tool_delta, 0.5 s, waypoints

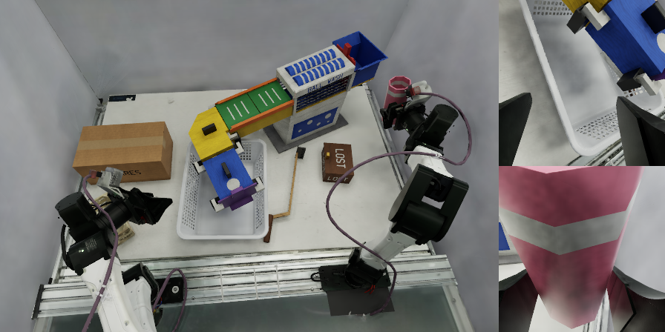R 450 717 639, -21 13 97, 95 -19 24, 61. L -256 718 327, 55 26 80, 79 -48 -39, 83. Camera 932, -1 86 51, 100 1 0

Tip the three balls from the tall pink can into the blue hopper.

R421468502510513519459 L500500500499499499501
